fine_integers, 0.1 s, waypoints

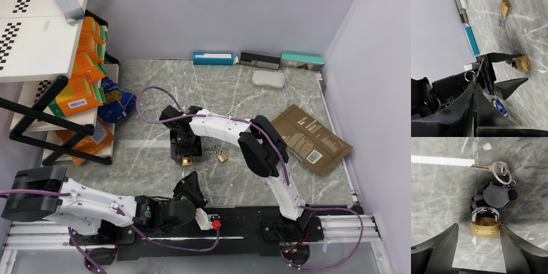R 260 47 24, 16 6 -99, 5 -100 -5, 57. L 136 12 140, 71 -60 -37, -20 33 -92, 2. Camera -202 26 943, 51 -5 -86, -3 -100 4
26035,4690,2417,-30776,-692,-2451,5726,13616,1194,14026,-8103,20800,-13356,165

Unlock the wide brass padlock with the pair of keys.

26266,3977,1890,-31120,-446,-2805,5836,13673,1161,14044,-8100,20803,-13391,0
